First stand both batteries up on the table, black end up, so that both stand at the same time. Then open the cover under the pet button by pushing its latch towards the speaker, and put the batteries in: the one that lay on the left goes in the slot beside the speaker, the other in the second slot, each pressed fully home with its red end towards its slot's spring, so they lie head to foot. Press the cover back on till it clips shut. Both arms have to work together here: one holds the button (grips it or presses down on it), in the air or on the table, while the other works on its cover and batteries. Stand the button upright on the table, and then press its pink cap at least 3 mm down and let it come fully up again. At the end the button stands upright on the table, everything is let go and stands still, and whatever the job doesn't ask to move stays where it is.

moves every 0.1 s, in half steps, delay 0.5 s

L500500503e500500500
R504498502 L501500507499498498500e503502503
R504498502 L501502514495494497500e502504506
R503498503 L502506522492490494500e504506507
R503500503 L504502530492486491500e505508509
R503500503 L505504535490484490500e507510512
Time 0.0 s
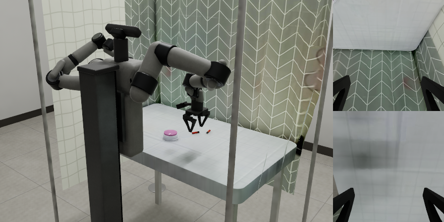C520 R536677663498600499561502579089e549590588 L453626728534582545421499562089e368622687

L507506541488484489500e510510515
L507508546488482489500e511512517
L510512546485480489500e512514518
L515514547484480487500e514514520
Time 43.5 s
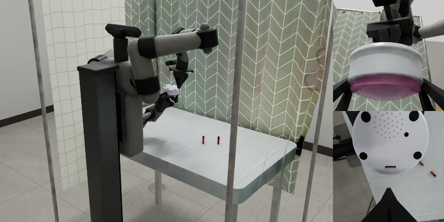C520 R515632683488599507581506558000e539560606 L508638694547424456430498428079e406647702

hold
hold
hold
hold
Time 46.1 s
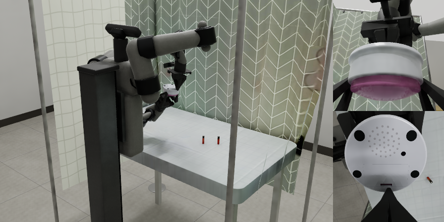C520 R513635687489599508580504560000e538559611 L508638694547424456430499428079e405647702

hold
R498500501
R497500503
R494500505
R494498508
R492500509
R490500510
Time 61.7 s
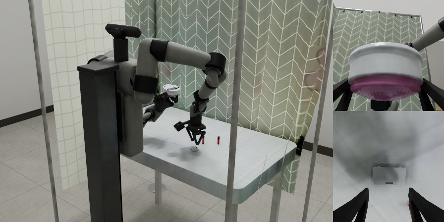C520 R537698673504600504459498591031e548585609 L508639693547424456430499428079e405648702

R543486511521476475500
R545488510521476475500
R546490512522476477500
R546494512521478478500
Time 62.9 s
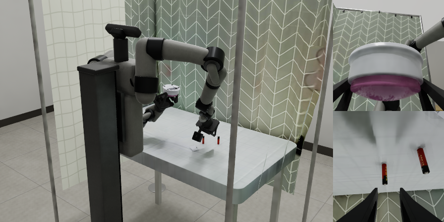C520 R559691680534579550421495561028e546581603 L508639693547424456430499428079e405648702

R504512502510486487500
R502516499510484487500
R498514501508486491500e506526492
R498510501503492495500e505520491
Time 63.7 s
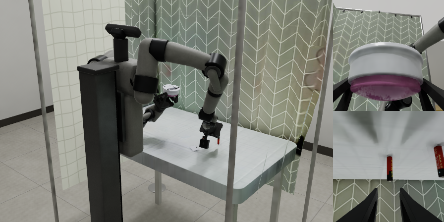C520 R563693682537568564414500550028e548586602 L508639693547424456430499428079e405648702

hold
hold
hold
hold
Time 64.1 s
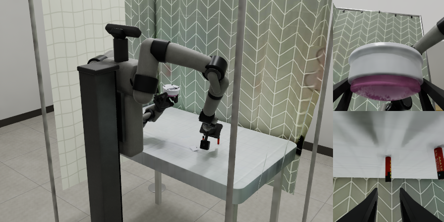C520 R563693682537567564413500550028e548588602 L508639693547424456430499428079e405648702

R509516511
R516532523
R516534529
R506526529
R504518520
R507512515
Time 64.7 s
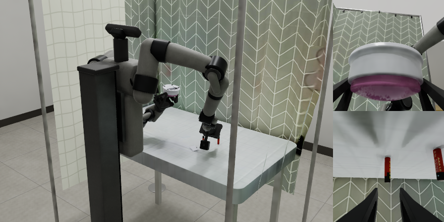C520 R565696682538567564413501550028e548590603 L508639693547424456430499428079e405648702

R503506510
R504502507
R502500506501502504479
R502500506503502503479
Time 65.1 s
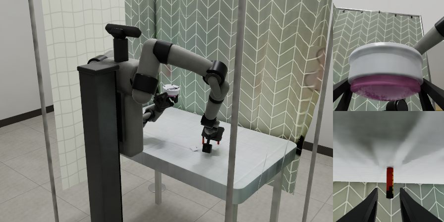C520 R567700687537567564413501549028e549594606 L508639693547424456430499428079e405648702

R501498504501500502490
hold
hold
hold
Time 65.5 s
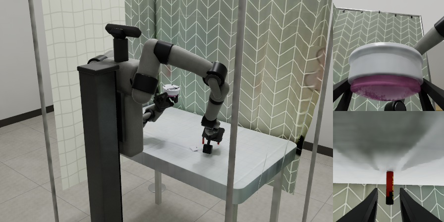C520 R567701687537567564413501549018e549595607 L508639693547424456430499428079e405648702

R501486502
R501470502
R497450500489504512500
R495436497478508523500
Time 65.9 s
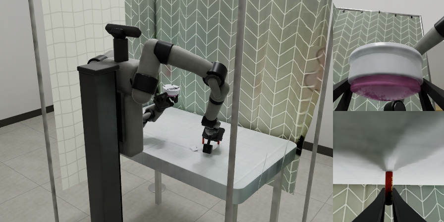C520 R567701687536567564413500549009e549595607 L508639693547424456430499428079e405648702

R490408500476508528500
R484384508479508525500
R470382504476508525500
R466388502476508525500
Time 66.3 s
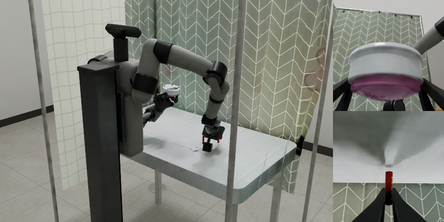C520 R566697687533574559414497551009e548589606 L508639693547424456430499428079e405648702

R461392503475508526500
R457396502475508526500
R454398504475508526500
R453402505473508524500
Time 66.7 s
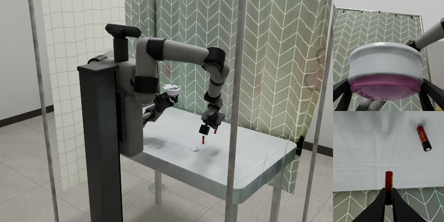C520 R561680687521587544418491557009e545577603 L508639693547424456430499428079e405648702

R444406510473506524500
R439408511475506526500
R435412512476506525500
R433414513475506523500
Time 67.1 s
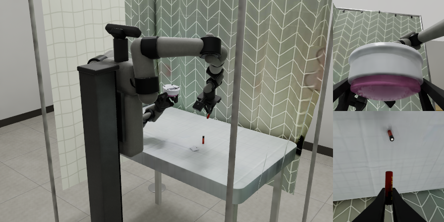C520 R550658687501597523426485566009e541566604 L508639693547424456430499428079e405648702

R426420514473504524500
R422428515473504527500e488490533
R428448513475504523500e494498528
R441464513480506519500
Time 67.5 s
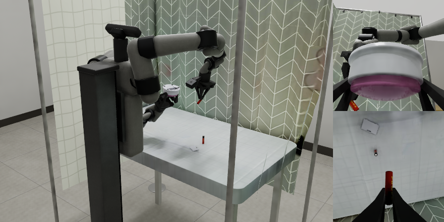C520 R539643688484598508433483572009e538561609 L508639693547424456430499428079e405648702

R455480508481506515500
R475488505489502509500
R478500505
R477506506
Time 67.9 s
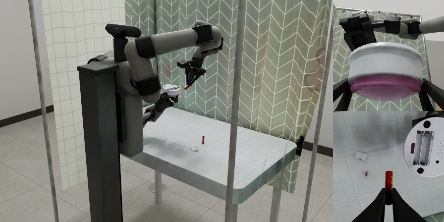C520 R524627691465593491439484577009e535558616 L508639693547424456430499428079e405648702

R475508508
R477508503
R483508501e486488509
R487508497e485488507
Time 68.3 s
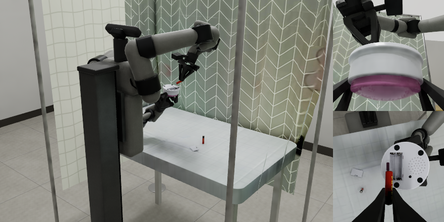C520 R517625693458590485442486580009e535558619 L508639693547424456430499428079e405648702

R490504500
R497500503
R497506500
R500510500
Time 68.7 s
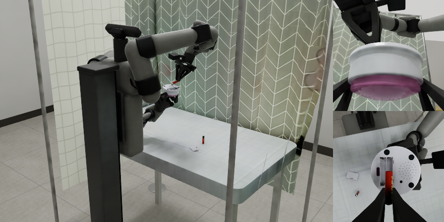C520 R513626695457589485442486581009e534558621 L508639693547424456430499428079e405648702

R500512497
R502510496
R503508495
R502506496
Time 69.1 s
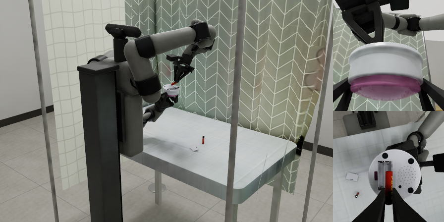C520 R511627695458589485442486580009e533557622 L508639693547424456430499428079e405648702

R502506496
R502504496
hold
hold
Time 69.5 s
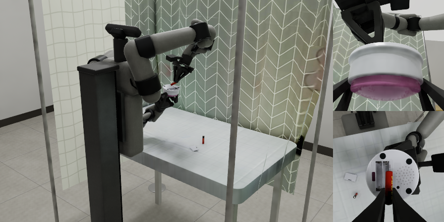C520 R511627695458589485442486580009e533557622 L508639693547424456430499428079e405648702

hold
R496514498493498511500
R489526496485494523500
R486528496487496519500
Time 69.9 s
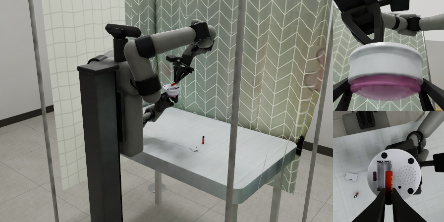C520 R512628695458589484442487580009e534559623 L508639693547424456430499428079e405648702

R486520499495498507500
R492508499
R493508498
R493504495502500499500
R494498492
R495496494499500498507
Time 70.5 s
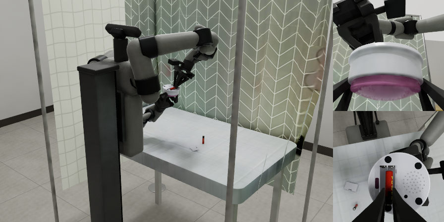C520 R510633694450584478442486580009e536563625 L508639693547424456430499428079e405648702

R500494500502502499507e490488500
R500496500502502499505
R498494501
R498494504
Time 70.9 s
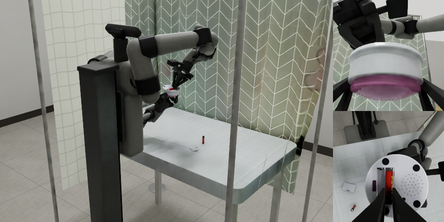C520 R509635693450584478441486580009e535563625 L508639693547424456430498428079e405648701

R497494503
R497486503
R498476501
R500484500500498500493
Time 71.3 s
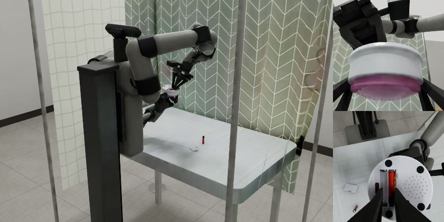C520 R509635693451584478442487581015e535561625 L508639693547424456430498428079e405648701

R500494500500500500493
R498506501
R498512501
R498514501
R499514498
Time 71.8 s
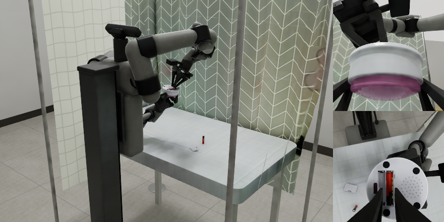C520 R509632693451584478442487580011e534560625 L508639693547424456430498428079e405648701

R500516497
R502516499
R500518500
R502516499
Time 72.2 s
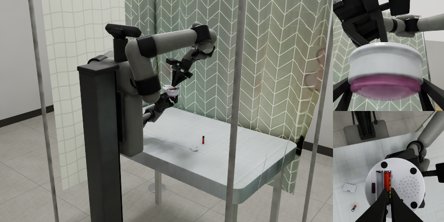C520 R508632693451584479442486580005e534560625 L508639693547424456430498428079e405648701

R502512499
R503510497
R502510496
R502510496
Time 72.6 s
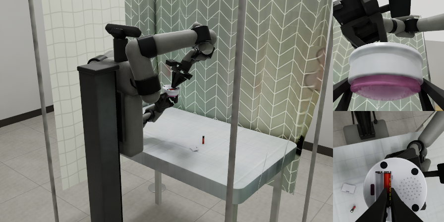C520 R508635694450584479442486580005e534561626 L508639693547424456430498428079e405648701

R502510496
R502510496
R502508496
R502506496
R502506496
R502506496
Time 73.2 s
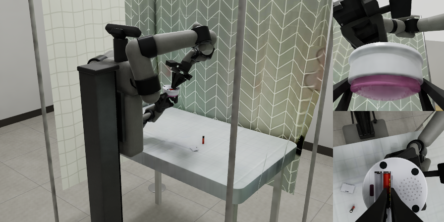C520 R508635694450584480442486580005e534561626 L508639693548424456430498428079e405648701

R502506496
R502506496
R502506496
R502506496
R502506496
R502506496
R503484495
R506464492
R523452487498512507500
R538448487500528516500 L501506504
R558470483498532517500 L501510504
R566496477497528515500 L500508503
R565510478499524514500 L500506503
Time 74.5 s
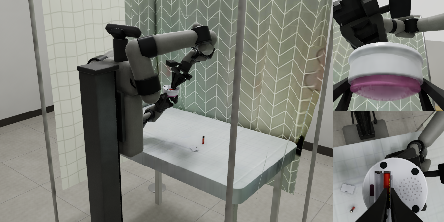C520 R508634693451584478442487580005e535561624 L508638693546423456430499429079e405648701

R565522478499526514524 L498506501
R558528483500526516524 L498504501
R555536485500524516514
R552542488500524516500
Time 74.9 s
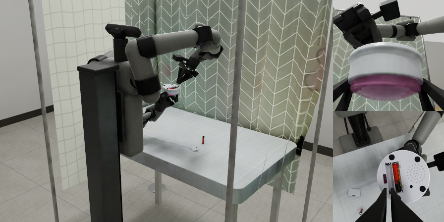C520 R517629690440578486458484589005e537562618 L508638693546423456430499429079e405648701

R549544491500526516500
R545544492500526516500
R543550493500526516500
R542552494500526516500
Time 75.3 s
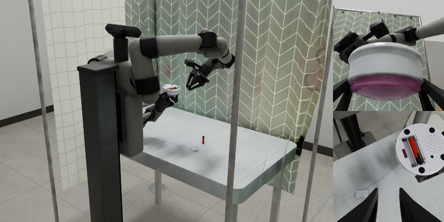C520 R529636686431572495474483595028e541567614 L508638693547423456430499429079e405648702

R539552497500526516500
R537552498501526514500
R535552502501526514500
R535552502501526514500
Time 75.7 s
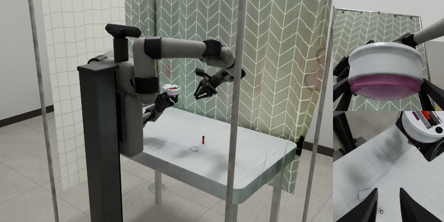C520 R538648683424565507494483598028e545577613 L508638693547424456430499428079e405648702

R531554503501526514500
R531556506501526514500
R526556507501524514500
R524558507503524516500
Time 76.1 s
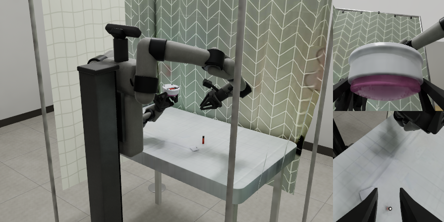C520 R544659682421558517510485598028e548585613 L508638693547424456430499428079e405648702

R522560508503524516500
R521560506500524516500
R515554506499522514500
R513544510500520513500
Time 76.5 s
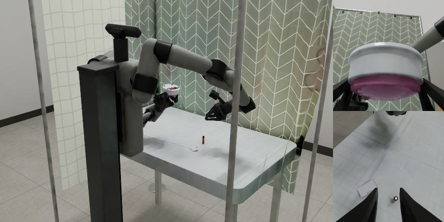C520 R550672681420552530528489595028e549597614 L508638693547424456430499428079e405648702

R513534510500518510500e496540495
R512526508502516509500e498532494
R510520502499512506500
R507516502499512506500
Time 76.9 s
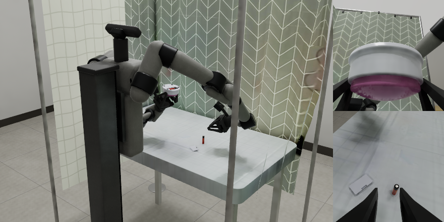C520 R554685681421544542543493590028e549608615 L508638693547424456430499428079e405648702

R510506510502514506500
R511502514502514506500
R510504510501512504500
R510502510501512504500
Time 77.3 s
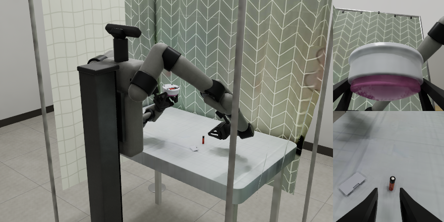C520 R554692682422540549552496586028e548616615 L508638693547424456430499428079e405648702

R512500511502512506500
R510500510502512506500
R509500508501510504500
R509496508501506502500
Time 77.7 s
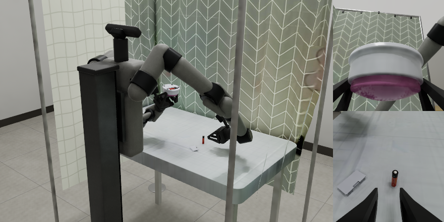C520 R554695682424538553557499582028e548618615 L508638693547424456430499428079e405648702

R511492507
R509490508
R511490507
R511490507
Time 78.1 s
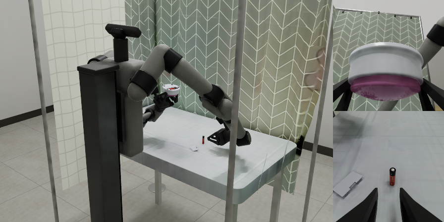C520 R555697683426535558562501579028e548620615 L508638693547424456430499428079e405648702

R511490507
R508492504
R505494503
R504496502
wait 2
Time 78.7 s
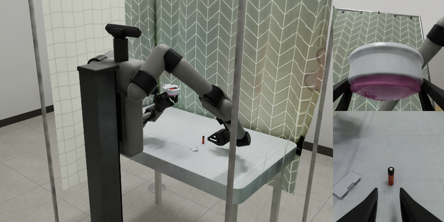C520 R555697683427535559563501578028e547620615 L508638693547424456430499428079e405648702

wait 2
R481506515
R462514529
R456516531
R455516527
R473512514
R481510508
R484508503
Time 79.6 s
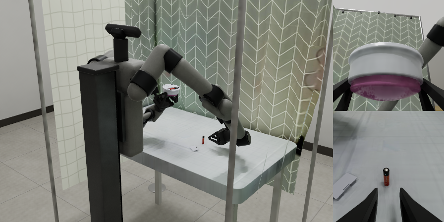C520 R553698687428535561565500576028e547620616 L508638693547424456430499428079e405648702

R485506504
R488506502497496500480
R490504500497498500480
R490504498500498500490
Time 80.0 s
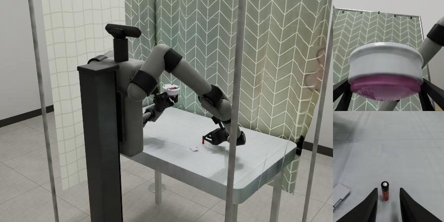C520 R550699690428534560564500576028e547621617 L508638693547424456430499428079e405648702

R492504496
R493506495
R496506495
R495490497
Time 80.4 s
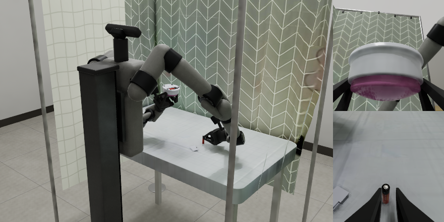C520 R549699691428535560564501577009e546621618 L508638693547424456430499428079e405648702

R495476497
R499458498500490487500
R514444499503482472500
R512424498505478465500
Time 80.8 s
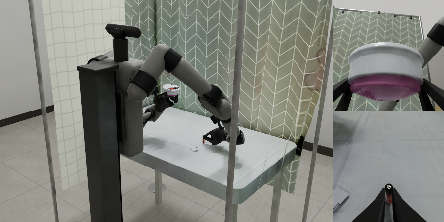C520 R548699691428535560564501577009e547620617 L508638693547424456430499428079e405648702

R505412496505478465500
R501406492505476465500
R503404495506476466500
R498408491503478466500e493406467
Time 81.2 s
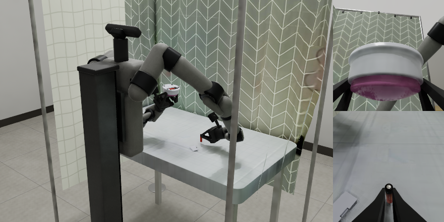C520 R546693689426542552556495583009e548610616 L508638693547424456430499428079e405648702

R492410491503478466500e487410462
R491410492505478468500
R491408495506478466500
R481414492503478466500
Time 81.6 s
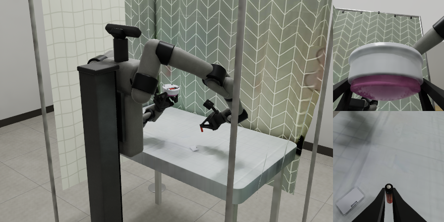C520 R544678687428555542539483590009e549594613 L508638693547424456430499428079e405648702

R478414492503478466500
R475416495506478466500
R472418494506478466500
R466422497503478466500
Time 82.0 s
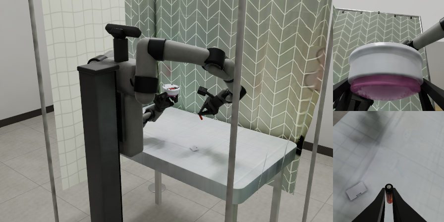C520 R541662685436570531518475595009e545577607 L508638693547424456430499428079e405648702

R460422499503476466500
R453428500503476466500e460456468
R450434499503476466500e462462469
R444438507505476468500
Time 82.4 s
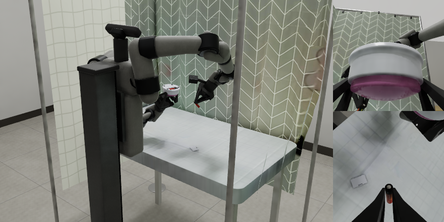C520 R534646683448583523496471596009e538563602 L508638693547424456430499428079e405648702

R439442511503476466500
R439460514503478469500
R443478513502478475500
R456490510501484479500
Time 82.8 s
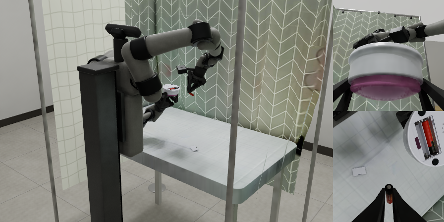C520 R525633683464592516474473593009e530553597 L508638693547424456430499428079e405648702

R476492509503492487500
R482500510503490487500
R485510510501490486500
R478512508501488486500
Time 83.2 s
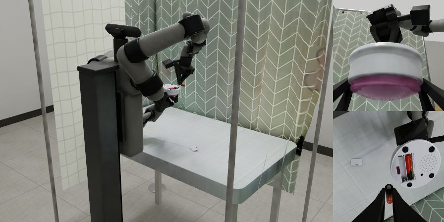C520 R514626685481597514455479587009e523547595 L508638693547424456430499428079e405648702

R479508507501490489500
R487504506502494490500
R489504506502494493500
R491506505
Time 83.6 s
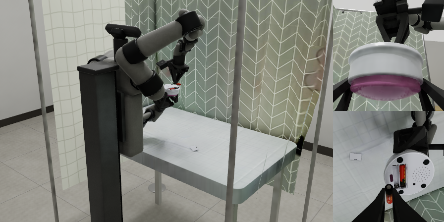C520 R510627686490599513448483584009e521545597 L508638693547424456430499428079e405648702

R495508504
R496510501
R497512500
R497508500
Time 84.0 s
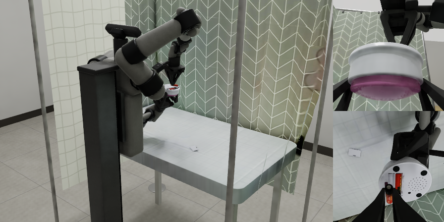C520 R507628687495599514442486581009e520544600 L508638693547424456430499428079e405648702

R497504500
hold
hold
hold
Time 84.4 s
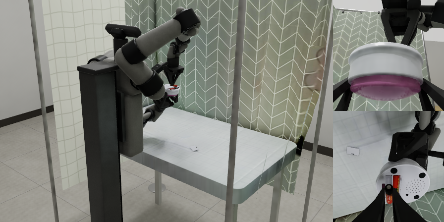C520 R507629688496599515442486580009e519543600 L508638693547424456430499428079e405648702

hold
R497510500507502489500
R496516501513504479500
R494514502510500484500
R501510507503500495500
R511508507
R511506507
R509502505
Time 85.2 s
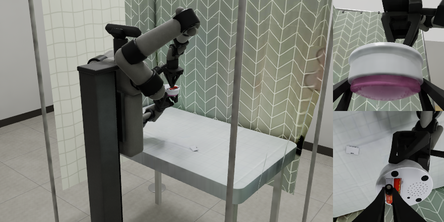C520 R506632687503598518443487581009e519543601 L508638693547424456430499428079e405648702

R508500506500498500500
R507500505500498500507
R507498505500500500507
R503498503500500500505
